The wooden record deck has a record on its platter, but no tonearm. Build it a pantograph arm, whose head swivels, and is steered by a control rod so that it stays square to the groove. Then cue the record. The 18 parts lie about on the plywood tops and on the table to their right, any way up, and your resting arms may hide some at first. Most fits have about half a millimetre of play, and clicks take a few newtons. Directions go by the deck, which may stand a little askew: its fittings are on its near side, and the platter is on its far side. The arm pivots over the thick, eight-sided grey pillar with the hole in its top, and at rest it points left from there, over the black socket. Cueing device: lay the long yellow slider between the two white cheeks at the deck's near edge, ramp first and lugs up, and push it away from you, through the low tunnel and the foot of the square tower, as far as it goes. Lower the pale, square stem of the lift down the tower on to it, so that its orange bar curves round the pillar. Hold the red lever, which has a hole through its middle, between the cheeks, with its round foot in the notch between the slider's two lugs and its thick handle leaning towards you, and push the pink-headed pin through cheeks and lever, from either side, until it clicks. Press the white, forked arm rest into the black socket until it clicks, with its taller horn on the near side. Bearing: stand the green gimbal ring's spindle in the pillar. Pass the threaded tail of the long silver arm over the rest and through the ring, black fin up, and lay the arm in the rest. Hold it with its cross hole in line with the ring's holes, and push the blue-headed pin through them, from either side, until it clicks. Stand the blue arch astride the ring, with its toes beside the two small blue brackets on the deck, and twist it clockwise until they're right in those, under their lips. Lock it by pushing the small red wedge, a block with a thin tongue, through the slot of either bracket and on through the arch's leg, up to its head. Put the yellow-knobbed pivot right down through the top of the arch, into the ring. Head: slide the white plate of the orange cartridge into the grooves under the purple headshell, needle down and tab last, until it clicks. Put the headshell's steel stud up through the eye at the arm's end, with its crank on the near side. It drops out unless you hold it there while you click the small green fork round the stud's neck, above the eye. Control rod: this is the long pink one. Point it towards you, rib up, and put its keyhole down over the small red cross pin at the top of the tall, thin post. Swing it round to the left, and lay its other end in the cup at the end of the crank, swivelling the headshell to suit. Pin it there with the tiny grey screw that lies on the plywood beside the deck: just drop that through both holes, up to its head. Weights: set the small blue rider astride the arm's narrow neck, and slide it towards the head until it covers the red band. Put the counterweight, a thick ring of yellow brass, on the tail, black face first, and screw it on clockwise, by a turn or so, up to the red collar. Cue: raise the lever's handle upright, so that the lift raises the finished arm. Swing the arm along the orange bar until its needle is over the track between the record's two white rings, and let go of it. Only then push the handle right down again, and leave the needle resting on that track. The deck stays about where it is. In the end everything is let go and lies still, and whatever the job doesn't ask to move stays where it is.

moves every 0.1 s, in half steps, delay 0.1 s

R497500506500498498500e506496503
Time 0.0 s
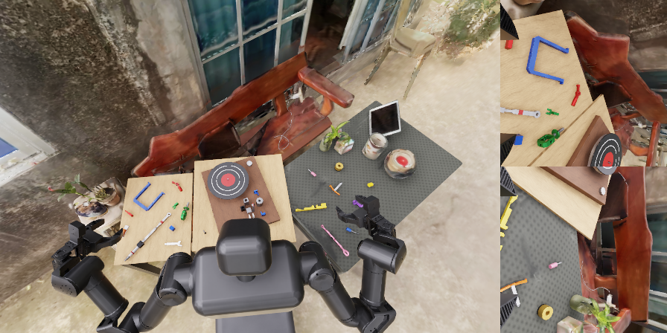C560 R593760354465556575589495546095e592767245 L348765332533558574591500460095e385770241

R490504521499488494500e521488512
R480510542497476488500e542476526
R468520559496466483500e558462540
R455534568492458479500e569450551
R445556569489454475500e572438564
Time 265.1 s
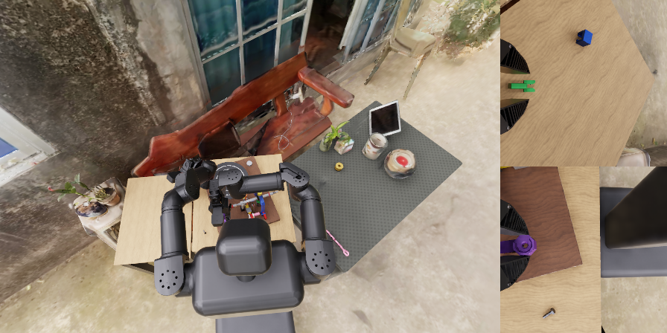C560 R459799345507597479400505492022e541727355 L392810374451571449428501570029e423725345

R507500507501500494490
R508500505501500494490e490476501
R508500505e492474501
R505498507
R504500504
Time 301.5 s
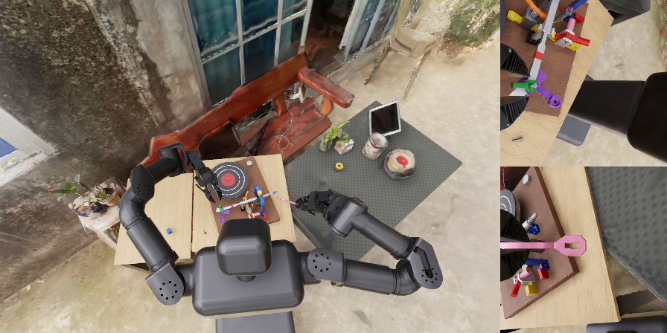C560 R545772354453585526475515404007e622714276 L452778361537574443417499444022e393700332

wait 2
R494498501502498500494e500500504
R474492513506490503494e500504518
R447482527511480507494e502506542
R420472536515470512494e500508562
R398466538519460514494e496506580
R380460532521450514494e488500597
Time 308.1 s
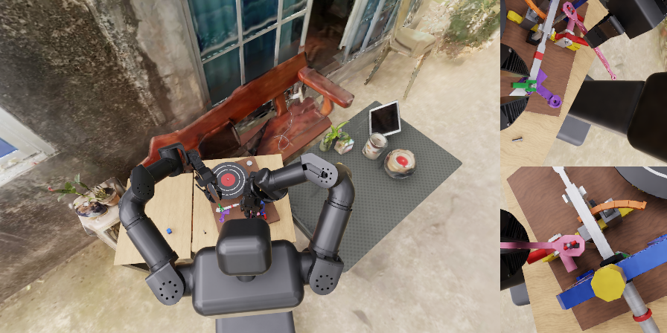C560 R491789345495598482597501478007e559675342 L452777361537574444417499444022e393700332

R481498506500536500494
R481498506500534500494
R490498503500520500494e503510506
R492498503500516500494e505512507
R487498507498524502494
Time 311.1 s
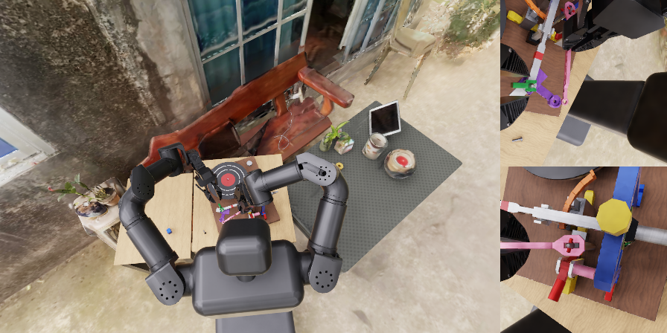C560 R481789353483598491552501415007e556682346 L452777361537574444417499444022e393700332

R500498502498502502494
R498498502498506504494
R498498504498508502494
R497500506500510500494
R497500506500512498494
R498502504500510498494
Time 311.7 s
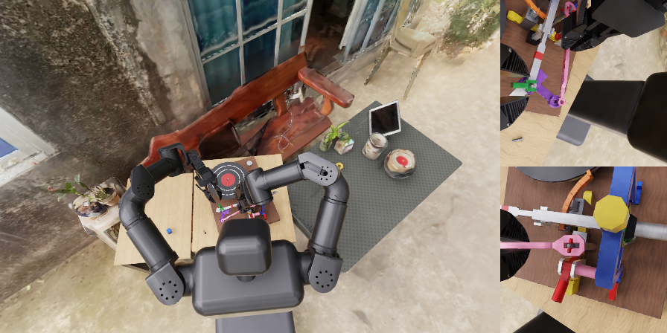C560 R481789354482598492546501411007e557682346 L452777361537574444417499444022e393700332

R498504502502506496494
R498506500503502494494e485510507
Re491512507
hold
hold
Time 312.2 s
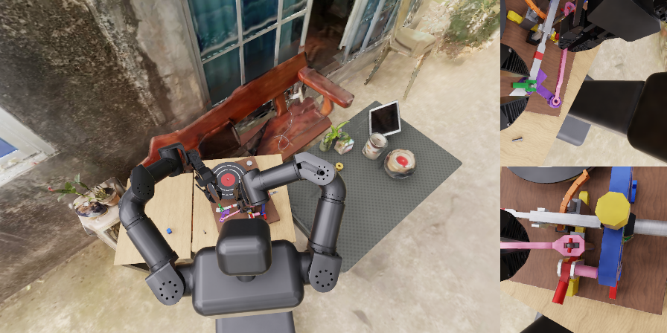C560 R480789354484599493544501410007e555683347 L452777361537574444417499444022e393700332

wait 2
R500500500500500500515
R500500500500500500515
R500500500500500500513
R500500500500500500505
hold
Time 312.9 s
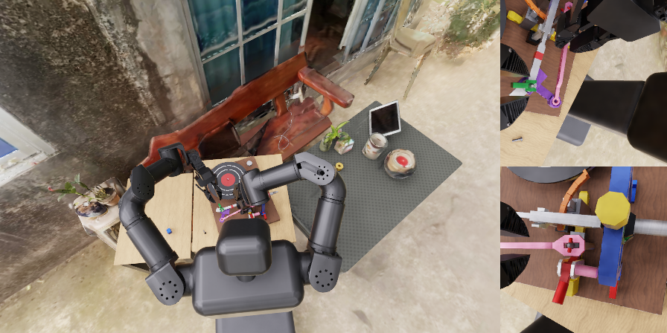C560 R480789354484599493544501410019e555683347 L452777361537574444417499444022e393700332

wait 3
R500488500
R502476500
R502468502
R502468502
R502468502
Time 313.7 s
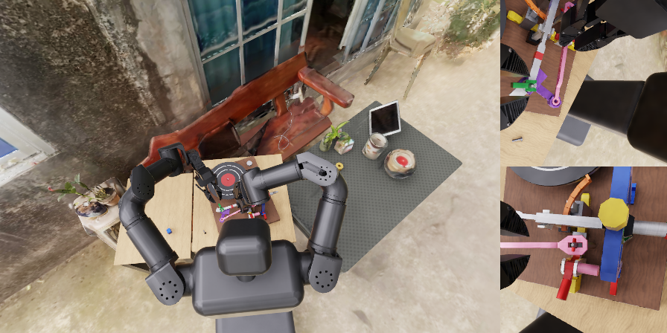C560 R481785354484599493544500410020e555681346 L452777361537574444417499444022e393700332

R502468502
R502468502
R502474502
R502486502
R502496500
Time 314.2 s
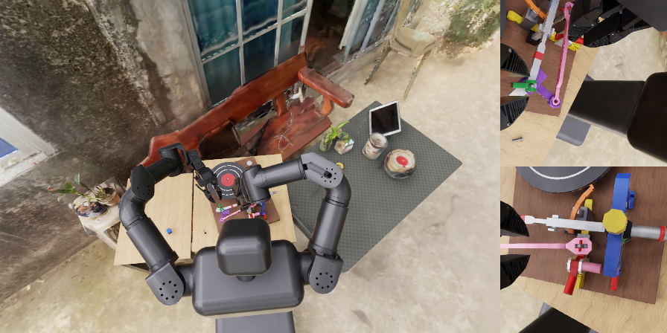C560 R481779354484599493544501410020e557678344 L452777361537574444417499444022e393700332

hold
hold
L493500493504498502500e483496488
L479498486513496511500e450488461
L471488489526492517500e428484438
L484480498527494511500e441488444
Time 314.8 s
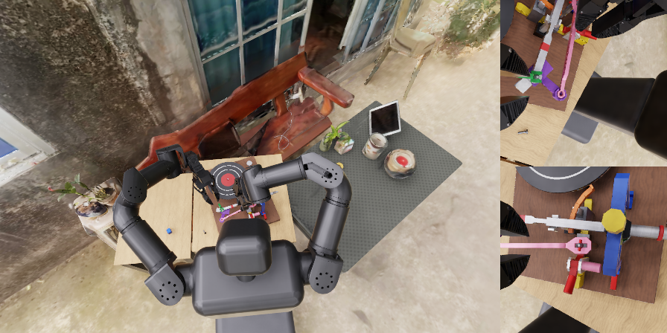C560 R481779354484599493544501410020e557678343 L447778359532582452420497440022e388699328

L498482500514498501500e473494473
L504494498
hold
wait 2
L494508495500500502500e498500498
L478530480501498510500e487502489
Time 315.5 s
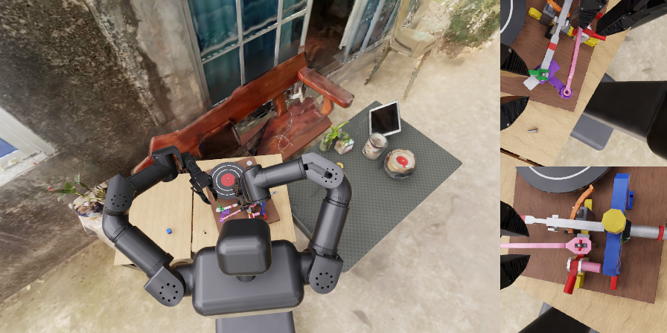C560 R481778354484599493544501410020e557678343 L447776359532585457420500440022e381698321

L458562461504496519500e474506475
L443584444506496523500e465510464
L438594433508498525500e460514458
L443594428514498524500e457518451
L455586431520500518500e457520445
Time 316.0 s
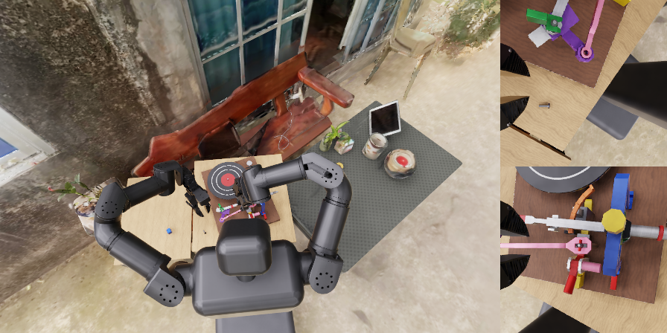C560 R481778354484599493544501410020e557678343 L434795349517592465423490437022e374700314

L472570437523504512500e459522446
L491554449523504506500e467524450
L508536461524504500500e472520455
L515520473520502498500e479516466
L514508483512502497500e488510479
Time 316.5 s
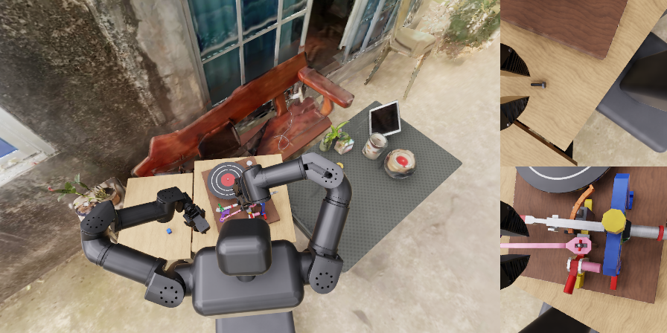C560 R481778354484599493544501410020e557678343 L430810337509599486423498437022e365705302

L507502493e495504491
hold
hold
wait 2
L505510494500498500508
L511518487498494500508
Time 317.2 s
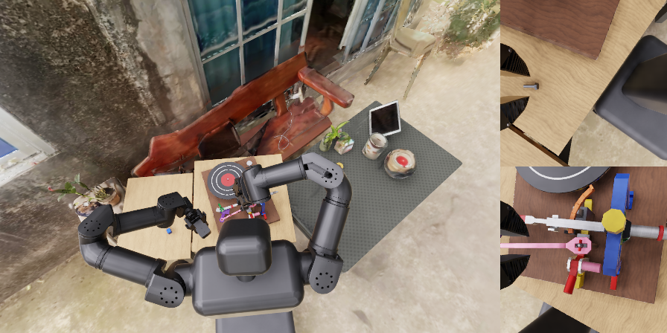C560 R481778354484599493544501410020e557678343 L431811336510599490423502436024e364706300

L512518481496496502506
L510522483
L509524489498498500500
L507520489
L505518492
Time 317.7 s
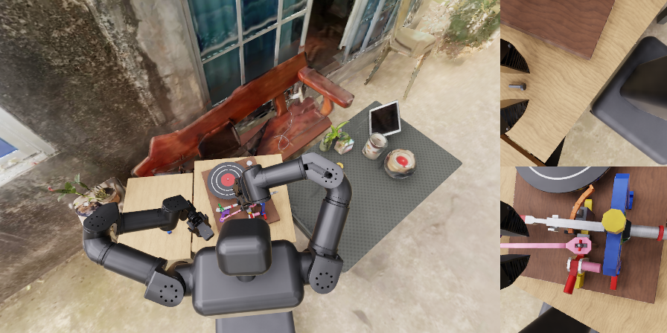C560 R481778354484599493544501410020e557678343 L433816333510599489425500434030e365707303

L505520494
L502522496
L502516496
L500512498
L500508500500500500471
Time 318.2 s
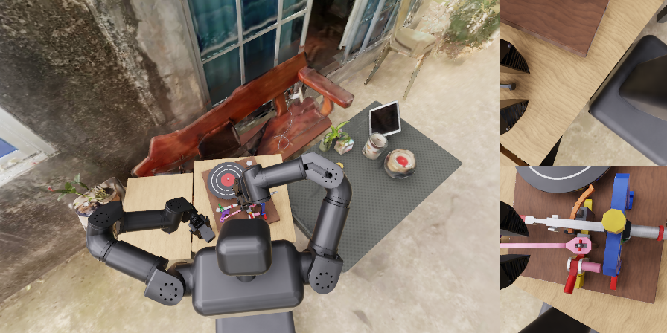C560 R481778354484599493544501410020e557678343 L434820332510599488425500434030e366708306

L500504500500500500471
L500502498498500500479
L500500498498500500493
L500500500500500500493
L500502500500500500493
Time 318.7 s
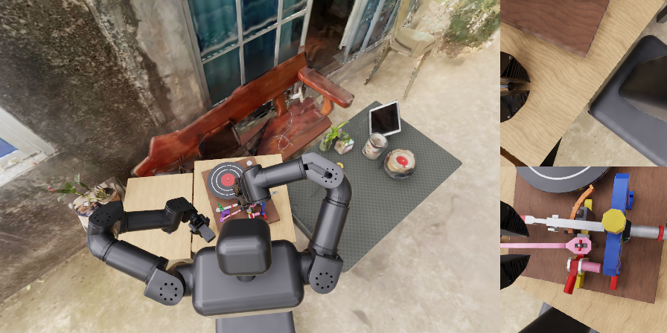C560 R481778354484599493544501410020e557678343 L434820332510599488425500434009e366708306

L500490498
L500476498
L502476500
L502476502
L502472500
L502474502
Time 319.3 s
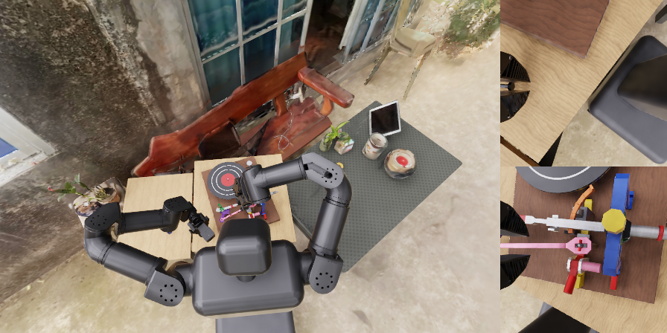C560 R481778354484599493544501410020e557678343 L434815332510599488425499434009e365707303

L502486500
L502496500
hold
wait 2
L500496496498498498492e495502491
L503484490491490487492e483510466
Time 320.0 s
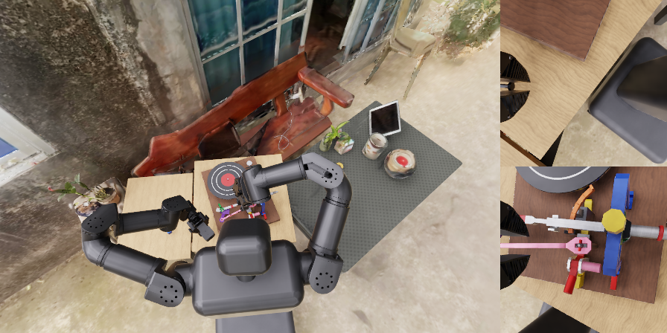C560 R481778354484599493544501410020e557678343 L434813332510599488425500434009e364707300

L512466485487480473492e471524433
L523448490484472456492e465540408
L543426496486472442492e468556396
L551406511491472435492e479572395
L552392519499476430492e490580404
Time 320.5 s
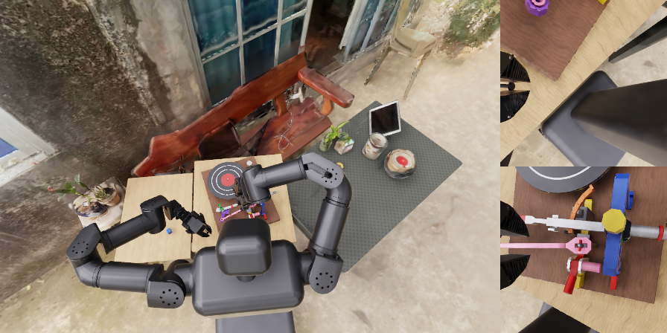C560 R481778354484599493544501410020e557678343 L442800329548586481442515420009e358716283

L544388527505480434492e500578420
L528408521506486446492e506566442
L520432518508492463492e507550469
L505472511504496484492e503522488
L500494502
